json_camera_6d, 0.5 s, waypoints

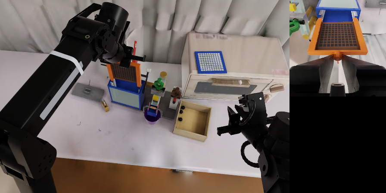R 261 38 633, -18 -50 85, -98 18 -11, 22. L -72 -116 676, 14 3 99, -96 -23 14, 15. Camera 822, 0 -48 -87
{"right": {"position": [0.261, 0.038, 0.633], "rotation": [0.097, 0.847, 0.522, -0.978, 0.178, -0.107], "gripper": 0.022}, "left": {"position": [-0.072, -0.116, 0.676], "rotation": [-0.227, 0.974, 0.007, -0.964, -0.226, 0.143], "gripper": 0.015}}

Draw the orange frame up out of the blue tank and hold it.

{"right": {"position": [0.261, 0.038, 0.633], "rotation": [0.102, 0.848, 0.521, -0.977, 0.183, -0.106], "gripper": 0.022}, "left": {"position": [-0.063, -0.045, 0.635], "rotation": [0.177, 0.882, -0.438, -0.926, 0.300, 0.231], "gripper": 0.000}}
